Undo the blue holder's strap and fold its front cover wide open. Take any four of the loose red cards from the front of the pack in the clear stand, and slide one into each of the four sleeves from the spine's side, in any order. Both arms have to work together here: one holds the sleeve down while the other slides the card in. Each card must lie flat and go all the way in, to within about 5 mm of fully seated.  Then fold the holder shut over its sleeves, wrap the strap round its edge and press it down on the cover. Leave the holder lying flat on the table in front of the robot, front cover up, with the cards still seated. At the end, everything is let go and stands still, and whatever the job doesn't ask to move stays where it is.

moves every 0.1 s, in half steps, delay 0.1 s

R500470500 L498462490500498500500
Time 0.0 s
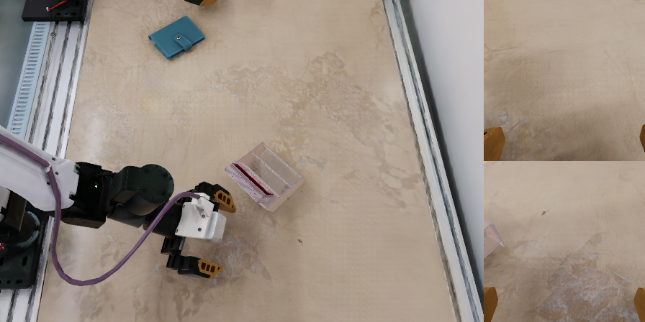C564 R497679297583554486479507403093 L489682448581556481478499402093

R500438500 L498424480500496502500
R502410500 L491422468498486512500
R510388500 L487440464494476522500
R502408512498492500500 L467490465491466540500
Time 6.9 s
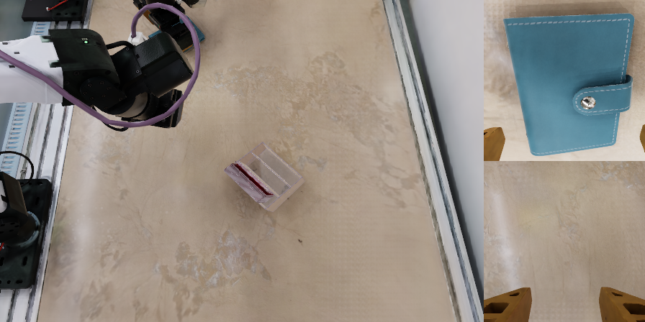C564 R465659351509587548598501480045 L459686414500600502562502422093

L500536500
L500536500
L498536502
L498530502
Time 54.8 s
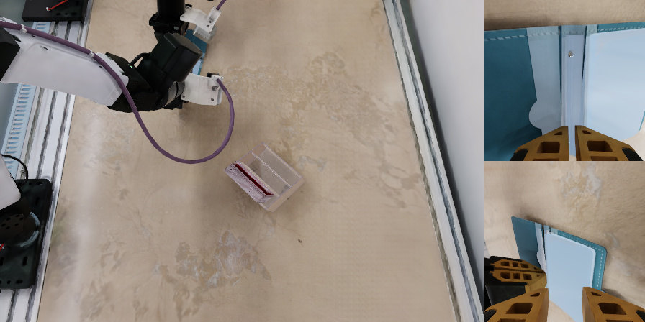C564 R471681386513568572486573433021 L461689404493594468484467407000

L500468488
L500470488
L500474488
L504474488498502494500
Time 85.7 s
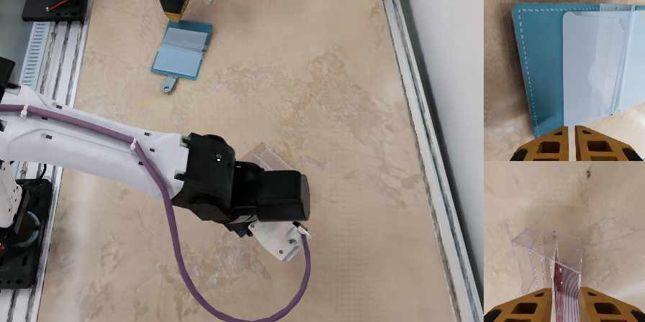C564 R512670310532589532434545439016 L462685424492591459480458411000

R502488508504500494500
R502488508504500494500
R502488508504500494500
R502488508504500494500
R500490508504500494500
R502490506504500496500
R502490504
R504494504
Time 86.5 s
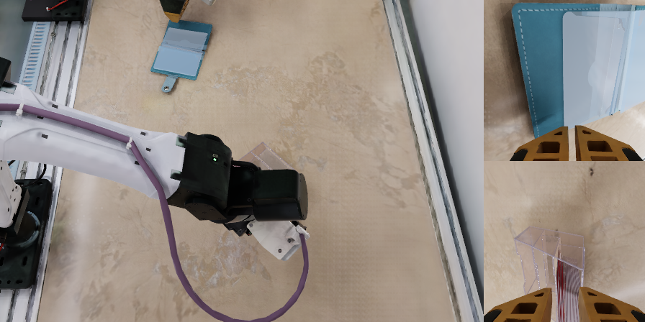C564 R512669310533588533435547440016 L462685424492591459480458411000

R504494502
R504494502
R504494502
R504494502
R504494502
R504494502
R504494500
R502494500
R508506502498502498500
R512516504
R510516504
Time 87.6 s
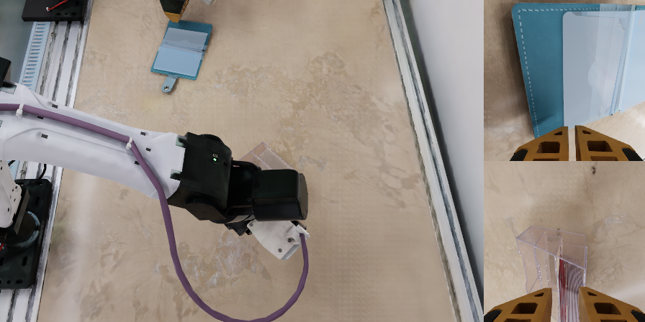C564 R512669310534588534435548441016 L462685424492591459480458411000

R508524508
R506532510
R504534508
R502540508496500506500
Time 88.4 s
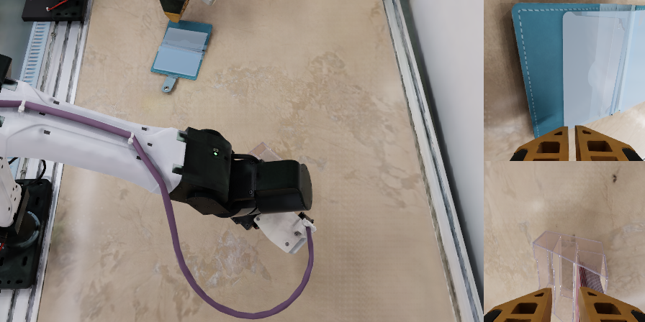C564 R516668313538586534437551441016 L462685424492591459480458411000

R494544500496500510500
R492538502498498510500
R492538502498498510500
R492538502498498510500
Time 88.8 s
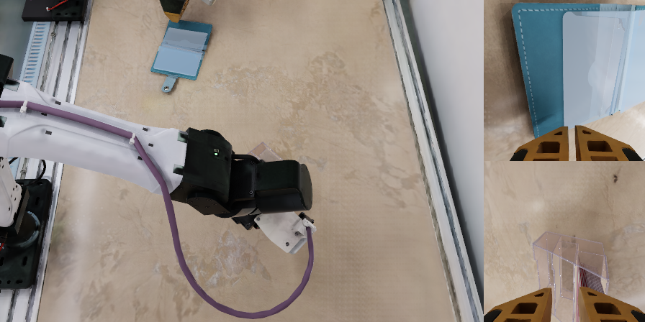C564 R516668313539586534437552442016 L462685424492591459480458411000

R492538502498498510500
R492538502498498510500
R492538502498498510500
R492534502498498510500
R492526500498498508500
R494514500
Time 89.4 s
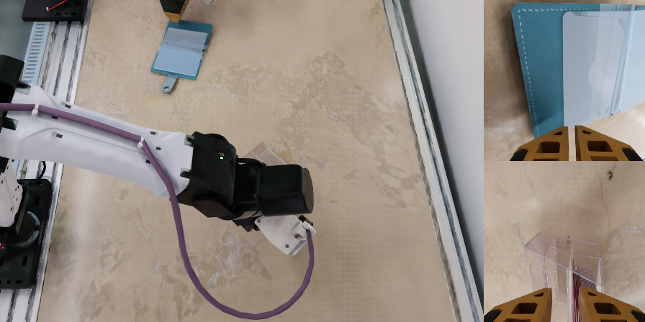C564 R516671313536587534436550442016 L462685424492591459480458411000

R494508500
R494508500
R494508500
R494508498
R494508500
R494508500
R494508500
R494508498
R494508498
R494508498
R494508498
R494508498
R494508498
R496506498
R496506498
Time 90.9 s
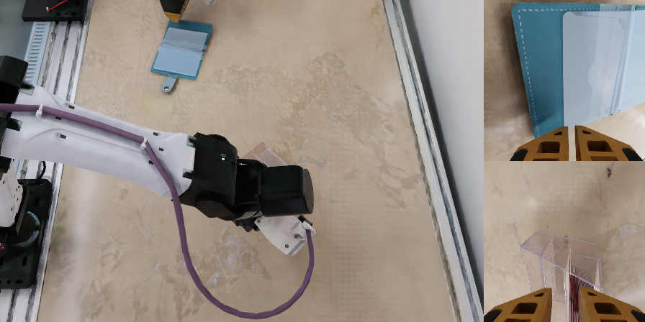C564 R515672313535587535436549441016 L462685424492591459480458411000

R496504498
R496504498
R496504498498500502484
R496504498498500502484
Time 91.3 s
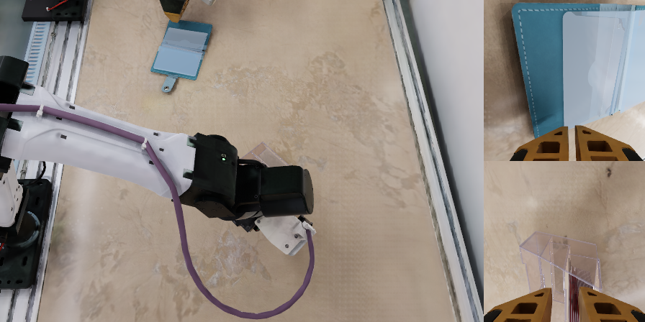C564 R515672313535587535436549441010 L462685424492591459480458411000

R496504498
R498502498
R496502500
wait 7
R492486498
R488470494502498500500
R484450488
R476432482
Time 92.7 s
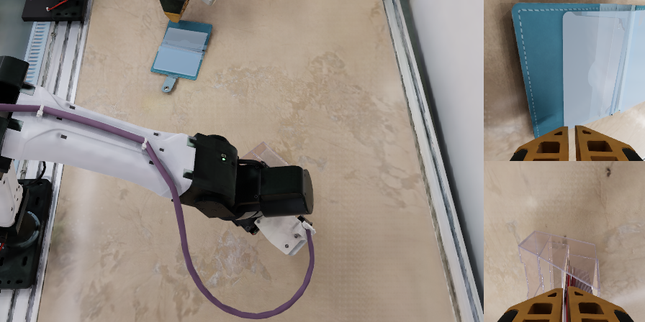C564 R515673313534587535436549441001 L462685424492591459480458411000

R472412473
R477390470500500492500
R491398472500502488500
R502416480502502486500
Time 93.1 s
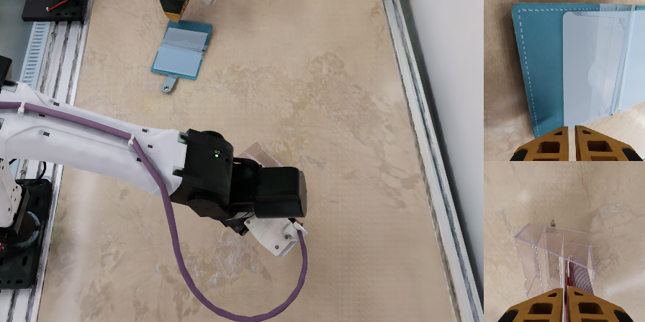C564 R510668311529589534434545440001 L462685424492591459480458411000

R508442486502502486500
R512458488500502488500
R516458488500502486500
R516456488500502486500
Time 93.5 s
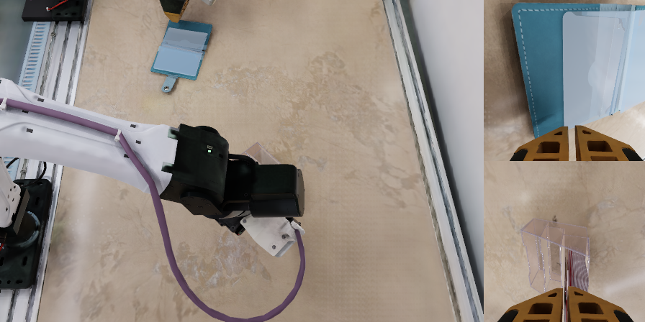C564 R509665310529590534434544440001 L462685424492591459480458411000

R516456486500502486500
R516456488500502486500
R516456488500502486500
R516458488500502486500
R516456486500502486500
R516456488500502486500
R516456488500502486500
R516456488500502486500
R516456486500502486500
R516456486500502486500
R516458488500502486500
R516458488500502486500
R516458490500502486500
R516458490500502486500
R516458490500502486500
R516458490500502486500
R516458490500502486500
R514462490500502488500
R510472494500502490500
R504486500
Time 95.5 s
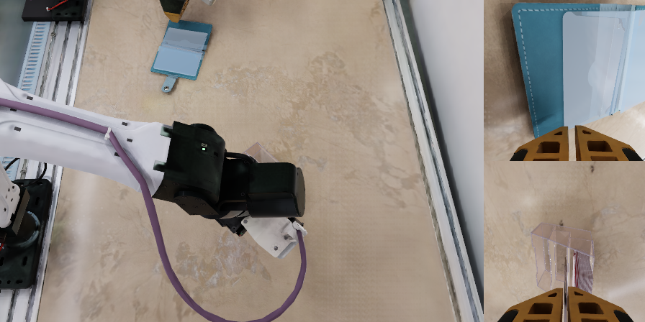C564 R510661309533588533435547440001 L462685424492591459480458411000

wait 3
R500504502
R498508502500502498500
R494512502
R492516504
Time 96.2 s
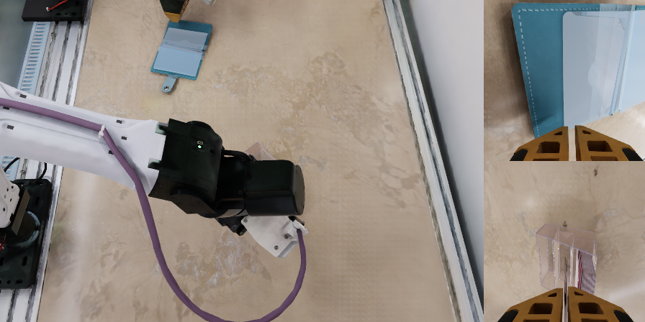C564 R510660309534588533436548440001 L462685424492591459480458411000

R492522504500504500500
R492524504
R496520504
R498516502
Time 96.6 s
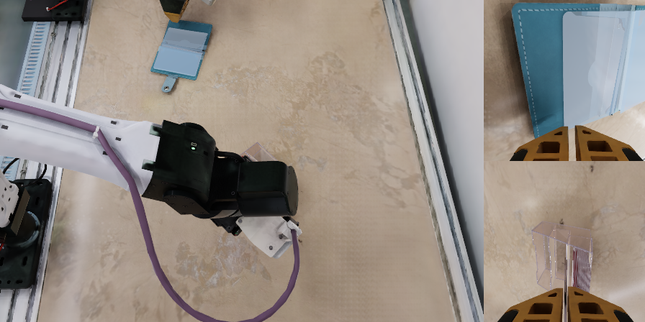C564 R508661309534588533436548440001 L462685424492591459480458411000

R500512502
R498514502502502502500
R498514502
R498514502
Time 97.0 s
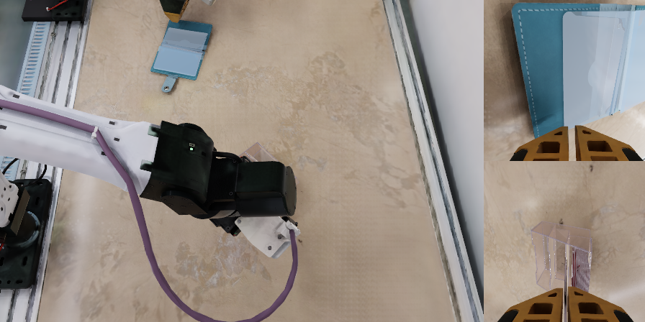C564 R508661309535588533436548440001 L462685424492591459480458411000

R498514504
R498514506
R498514506
R498514504
R498514502
R498514502
R498514502
R500510502
R502506502
R502504502
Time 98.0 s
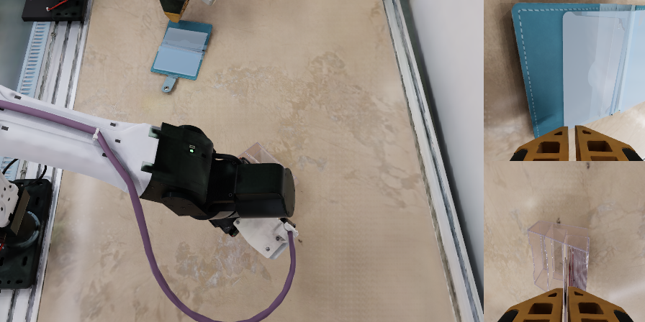C564 R508662309534588533435548441001 L462685424492591459480458411000

R502504502
R502506502
R502506502
R502506502
R502506502
R500506502
R500506502
R500506502
R500506502
R500506502
R500506502
R500506502
R500506502
R498510500498500504500
R496514500496500506500
R496516500494502508500
R496518500494502510500
R502526502494502508500
R508534504494502506500
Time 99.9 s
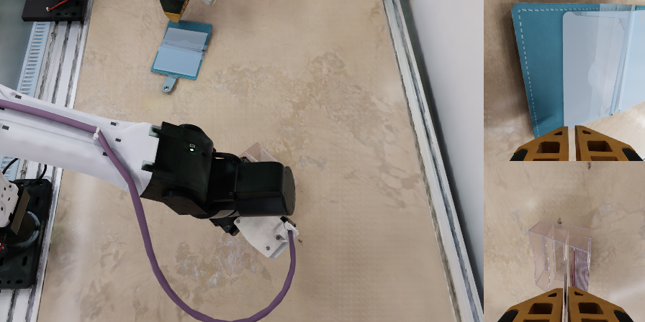C564 R508662309535588533435548441001 L462685424492591459480458411000

R508534502494502506500
R510536502496502504500
R508536502496502504500
R506532500496500504500
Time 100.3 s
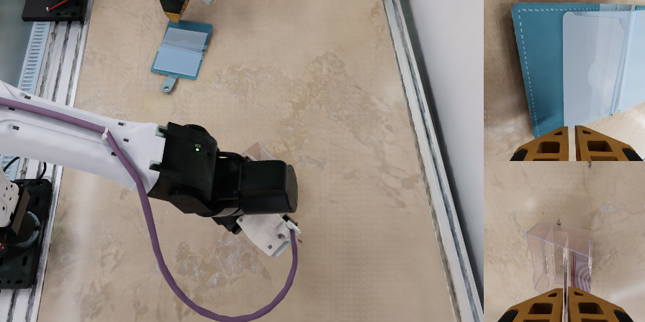C564 R509665310534588533434547442001 L462685424492591459480458411000

R508532502494500504500
R508532504494500504500
R508534504494500504500
R504532502496500506500
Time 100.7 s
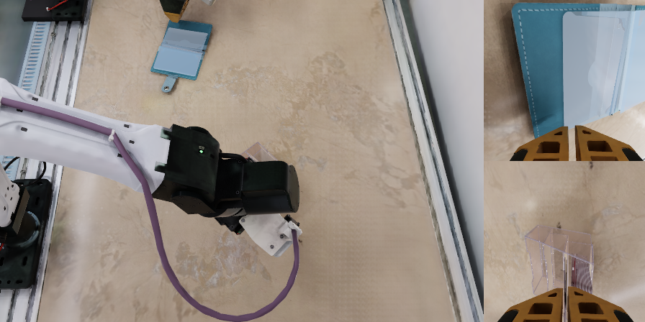C564 R510666311535588532434548442001 L462685424492591459480458411000

R502532500496500506500
R500526500496500506500
R498522502496498506500
R498522502496498506500
R498522502496498506500
R498522502496498506500
R498522500496498506500
R498522500496498506500
R498522500498498506500
R498522500498498506500
R498520500498498506500
R494508500498498506500
R490496498498496506500
R488488496498496506500
R486480494500496506500
R490480494
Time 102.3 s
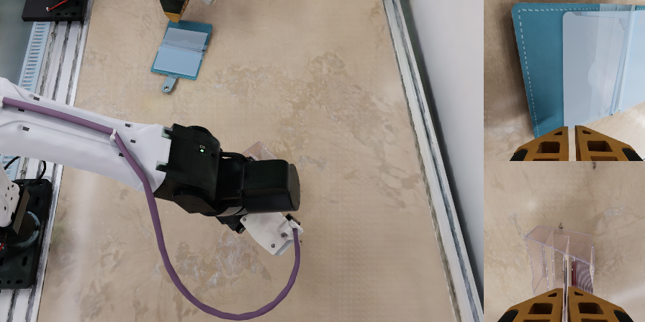C564 R510667311534588533434547442001 L462685424492591459480458411000

R496480494
R500486492496498500500
R502492490
R502492490
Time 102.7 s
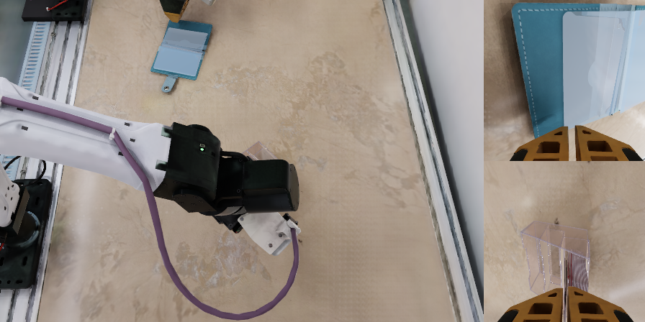C564 R509666311533589533433546441001 L462685424492591459480458411000

R502490492
R502490492
R502490492
R502490492
R502490492
R502492492
R500494494
R498498496
R498500496
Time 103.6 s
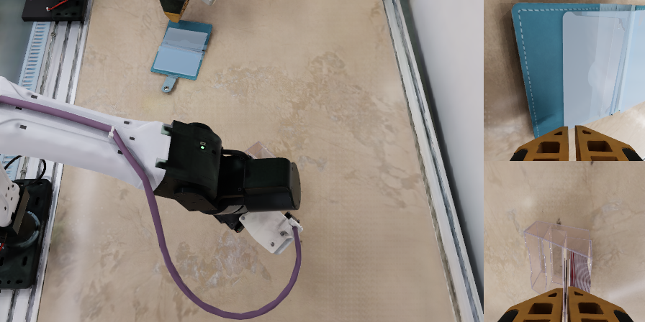C564 R509665311533589532434546440000 L462685424492591459480458411000

hold
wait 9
R504508500500504500500
R506518502
R508522504
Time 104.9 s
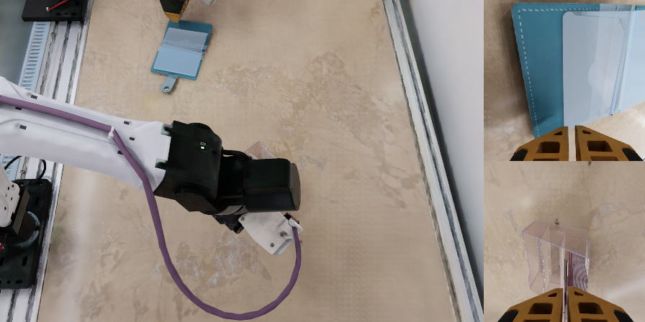C564 R509665311532589532434545440000 L462685424492591459480458411000

R510524504498504500500
R510526508
R510526508
R510530510
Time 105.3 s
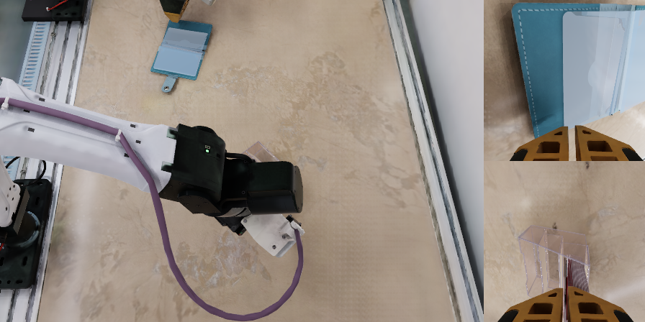C564 R510667310532589531434545440000 L462685424492591459480458411000

R508534512
R506528514
R504528514
R504530514
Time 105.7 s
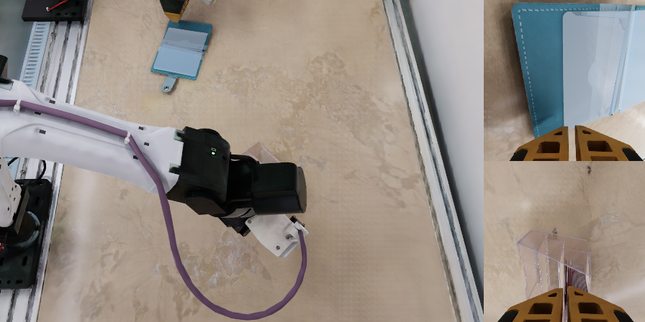C564 R511669311532590531434545440000 L462685424492591459480458411000

R504528514
R502526514
R500520512
R496514512502502500500
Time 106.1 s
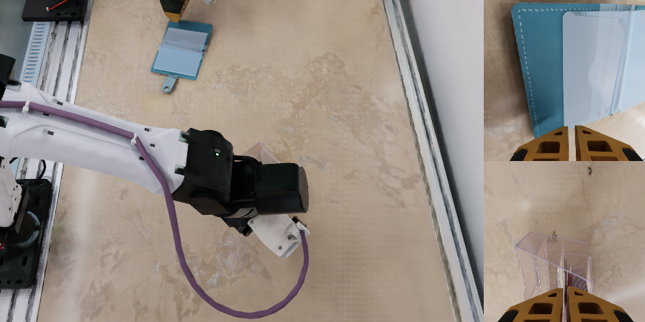C564 R512671311532590530434544440000 L462685424492591459480458411000

R496508514504500500500
R496508514
R496508514
R496508514
R496508514
R496508512
R496506510
R498502508
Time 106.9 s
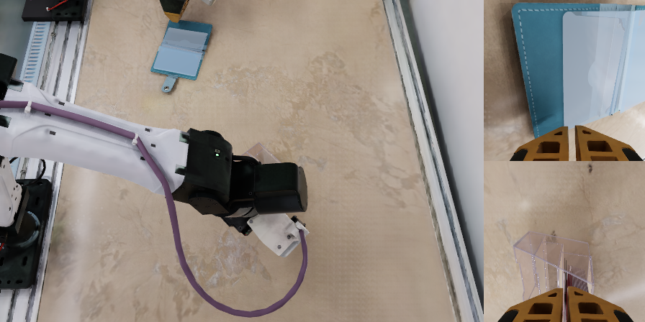C564 R512672312532590530434544440000 L462685424492591459480458411000

R498500506
R498500506
R498500506
R498500504
R498500504
R498500504
R498500504
R498500504
R498500504
R498498504
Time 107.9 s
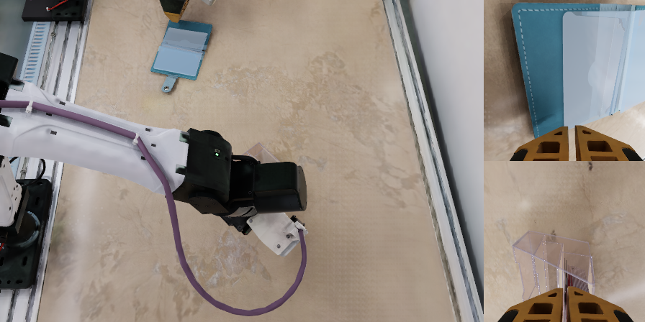C564 R512672312532590531433545440000 L462685424492591459480458411000

R498498502
hold
R498496502
R498496502
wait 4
R498496504500500498500
R496494504498502498500
R494492508
R490492510
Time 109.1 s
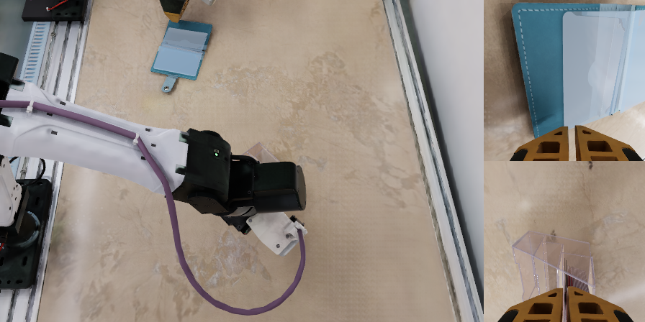C564 R512673312533589531433545441000 L462685424492591459480458411000

R496492510
R504494506
R506496506
R508496504498502500500
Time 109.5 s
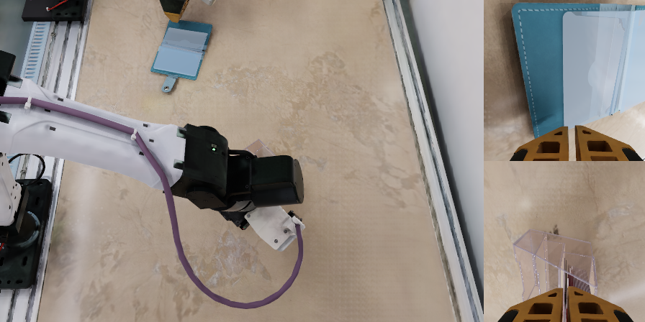C564 R511673314533589531433545441000 L462685424492591459480458411000

R508496506498502502500
R510498506
R512498506496500504500
R516498506
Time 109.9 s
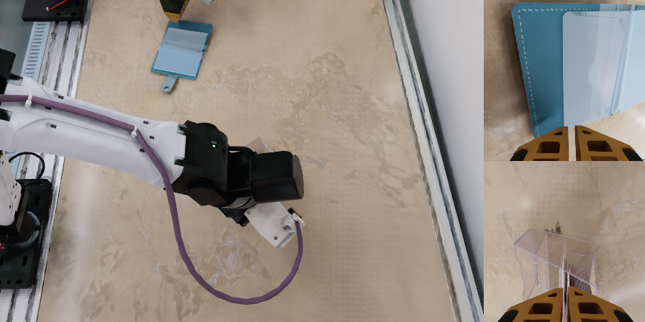C564 R511673316532589531433545441000 L462685424492591459480458411000

R516498500
R514498498
R512494496498502500500
R514492496498500496500
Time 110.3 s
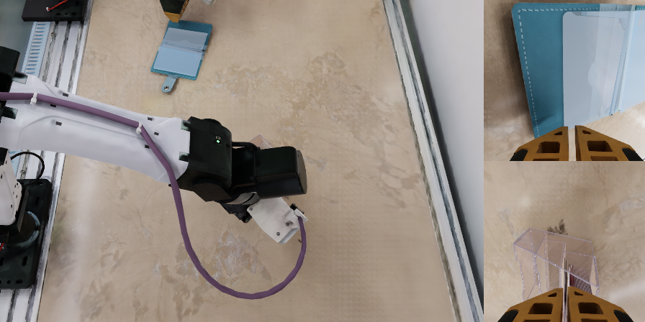C564 R512673317531589532433545441000 L462685424492591459480458411000

R514492496
R514494496
R514494494
R514494494
R514494494
R514492494
R514494494
R514494494
R514494494
R514494494
R514492496
R514492496
R512494496
R508498498
R506500498
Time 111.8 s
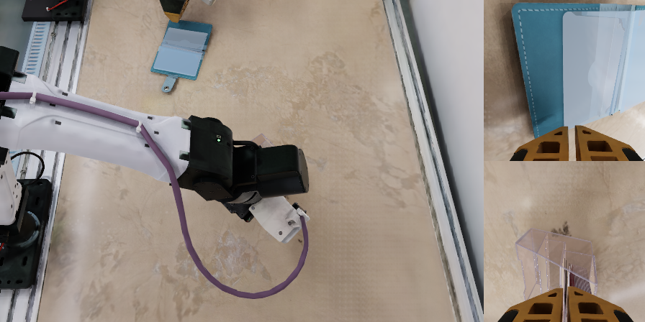C564 R513672317532589532434545441000 L462685424492591459480458411000

R506500498
R506500498
R506500498
R506500498
R506500498
R506500498
R504500498
hold
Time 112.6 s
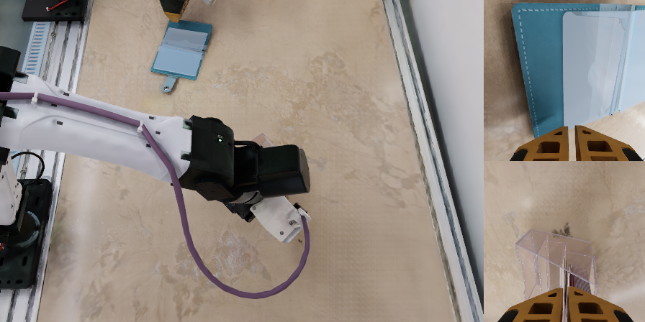C564 R513672317533589532434545441000 L462685424492591459480458411000

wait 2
R500502494502500502500
R498502492502498504500
R498504488
R496504488
R494504484
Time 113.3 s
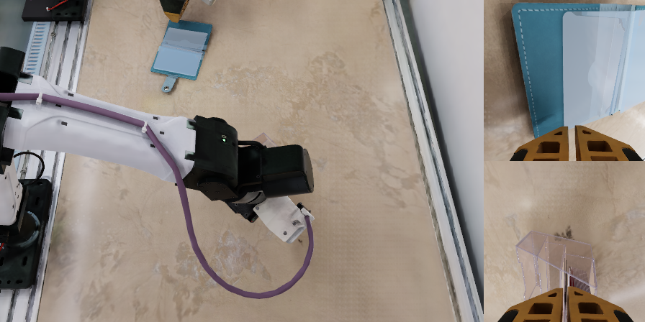C564 R514672317532589531434545440000 L462685424492591459480458411000

R494504480
R494504476
R492506476
R490506482
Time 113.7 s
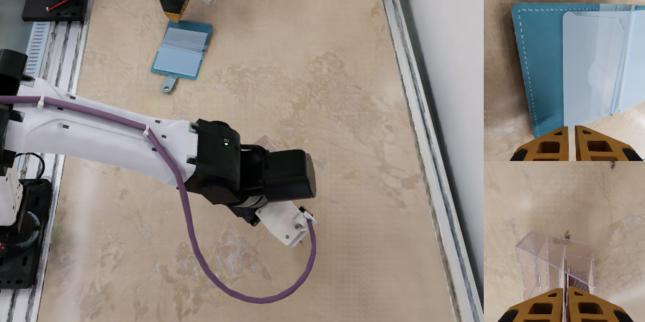C564 R515672315533589531434545440000 L462685424492591459480458411000

R488506488
R490504492502500502500
R490504492
R490504492
R490504492
R490504492
R490504492
R490504494
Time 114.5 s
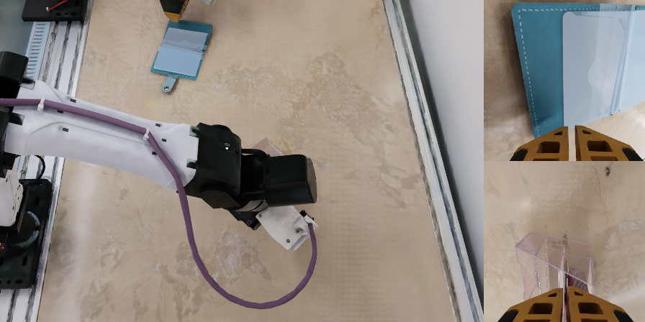C564 R516672314533589531434545440000 L462685424492591459480458411000

R490504496
R490504500
R490504502
R490504502
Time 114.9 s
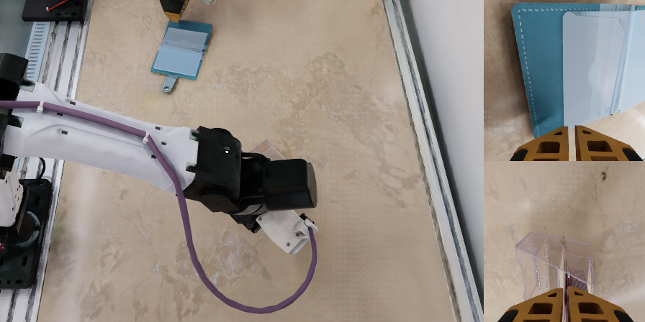C564 R516672313533589531434545440001 L462685424492591459480458411000

R490504502
R490504504
R492504504
R494500502
R496498502
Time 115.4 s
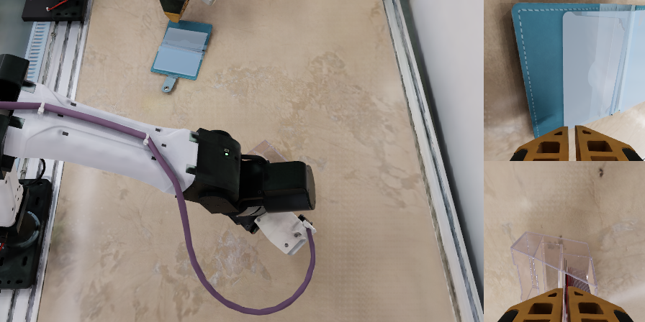C564 R515672313533589531434545440001 L462685424492591459480458411000

R496498502
R496498502
R496498502
R496498502
R498496502
R498496502
R498496502
R498496502
R498496502
R498496502
R498496502
R500496502498500500514
R500496502500500500508
R502496500500500498505
R502496500
